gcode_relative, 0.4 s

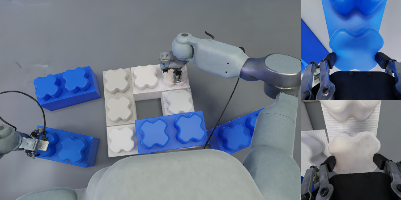R 501 -144 172, 1 2 -100, 100 2 1, 91. L 203 528 173, 0 0 -100, -96 27 0, 92. Camera 109 18 1205, 25 -2 -97, -9 -100 0

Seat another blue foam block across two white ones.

T1 G91 G1 X-0.5 Y0.4 Z7.4 A0.0 B0.0 C0.0 S101.4
T2 G91 G1 X1.1 Y-0.3 Z0.2 A-0.1 B-0.1 C0.2 S60.4
